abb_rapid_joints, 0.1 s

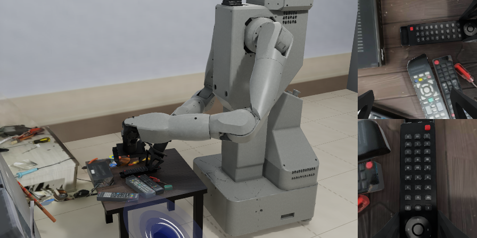R joints -7 -17 44 96 -66 -37 -57, 496 7 29, 51 7 -86, 3 -100 -7, 46. L joints 38 33 -50 -77 -12 21 74, 615 110 121, -4 -44 -90, -100 8 1, 89. Camera 967 1701 907, -32 -88 -34, -94 34 0
T_ROB_R: MoveAbsJ [-6.8,-16.8,44.3,95.7,-65.7,-37.1,-57.1], vmax, fine, tool0;
T_ROB_R: g_MoveTo 45.5;
T_ROB_L: MoveAbsJ [37.6,32.9,-49.7,-76.8,-12.1,20.7,73.6], vmax, fine, tool0;
T_ROB_L: g_MoveTo 88.7;

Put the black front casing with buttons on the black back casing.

T_ROB_R: MoveAbsJ [-6.9,-16.9,44.5,95.3,-64.7,-36.2,-56.2], vmax, fine, tool0;
T_ROB_R: g_MoveTo 34.2;
T_ROB_L: g_MoveTo 90.0;
